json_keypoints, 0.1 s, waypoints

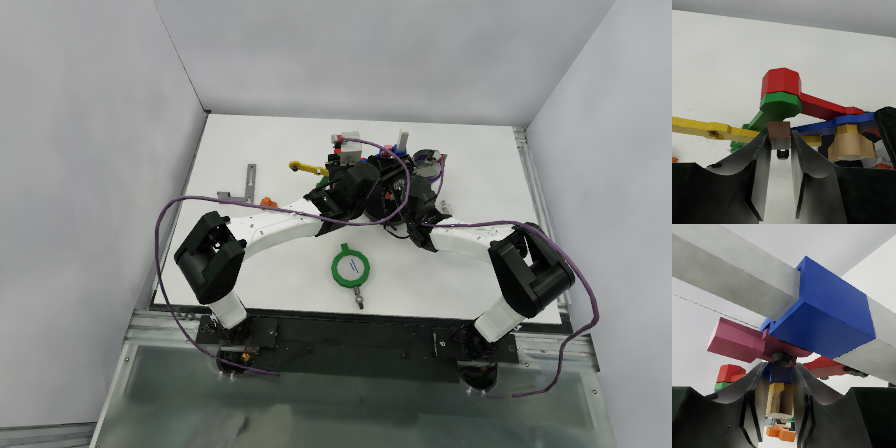R 414 -31 213, 95 30 -3, 13 -52 -85, 20. L 385 61 217, 95 16 -25, 17 -99 1, 15. Camera -159 42 930, 47 3 -88, 6 -100 0
{"right": {"points": [299.2, -66.6, 217.1, 411.2, -20.9, 230.0, 416.4, -41.3, 196.3]}, "left": {"points": [270.6, 41.7, 246.9, 388.1, 43.1, 217.0, 382.3, 78.0, 216.4]}}

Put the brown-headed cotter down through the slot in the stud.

{"right": {"points": [299.1, -67.8, 216.6, 411.9, -26.1, 221.2, 414.6, -36.3, 204.3]}, "left": {"points": [270.6, 40.6, 244.8, 386.9, 48.7, 214.7, 383.7, 68.4, 214.3]}}
